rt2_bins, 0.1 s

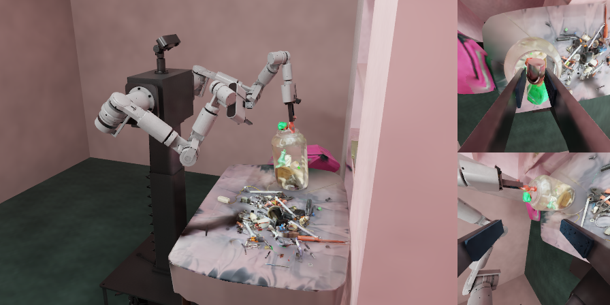R 415 68 446, 20 83 -52, 15 -55 -82, 85. L 560 341 365, 18 -13 -98, -2 -99 12, 25. Camera 950 -1676 919, -32 88 -34, 94 34 0

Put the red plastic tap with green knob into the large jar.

0 128 128 128 128 128 128 21 131 128 124 128 128 128 197
